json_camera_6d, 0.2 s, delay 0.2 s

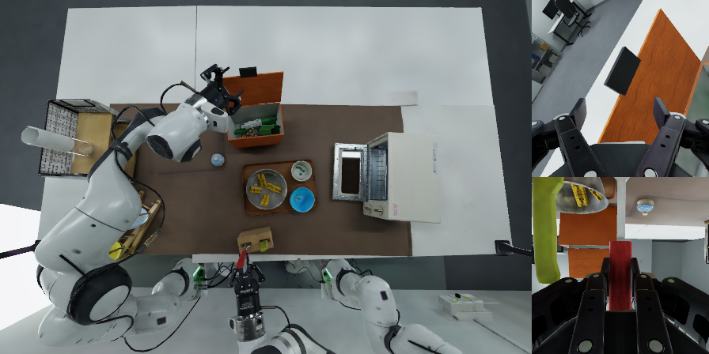R -80 295 611, -17 -86 48, -98 19 -1, 22. L -107 -327 569, 43 -75 50, 48 66 58, 76. Camera 874, 0 -9 -100
{"right": {"position": [-0.080, 0.295, 0.611], "rotation": [0.084, 0.472, 0.878, -0.982, 0.188, -0.007], "gripper": 0.022}, "left": {"position": [-0.107, -0.327, 0.569], "rotation": [0.764, 0.013, -0.646, 0.478, 0.661, 0.578], "gripper": 0.076}}

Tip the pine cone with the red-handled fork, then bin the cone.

{"right": {"position": [-0.086, 0.294, 0.630], "rotation": [0.077, 0.462, 0.883, -0.984, 0.179, -0.009], "gripper": 0.000}, "left": {"position": [-0.106, -0.327, 0.568], "rotation": [0.763, 0.013, -0.647, 0.478, 0.662, 0.577], "gripper": 0.076}}
